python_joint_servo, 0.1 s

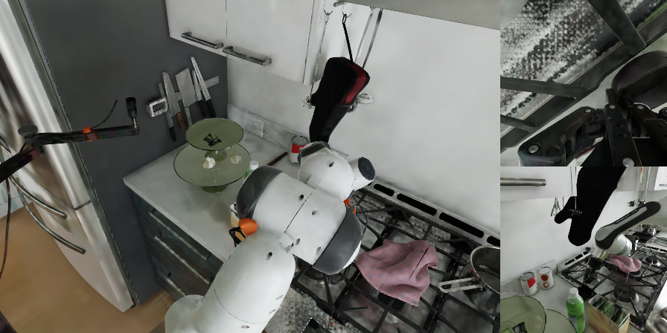R joints -20 25 33 -111 34 141 -66, 636 220 59, 10 58 -81, -78 55 30, 7. Camera -117 -214 892, 56 53 -63, 70 -72 2
arm.servo_j([-0.343, 0.444, 0.580, -1.940, 0.586, 2.467, -1.155])
arm.gripper.move(0.007)

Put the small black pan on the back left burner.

arm.servo_j([-0.428, 0.338, 0.602, -1.994, 0.704, 2.430, -1.131])
arm.gripper.move(0.000)
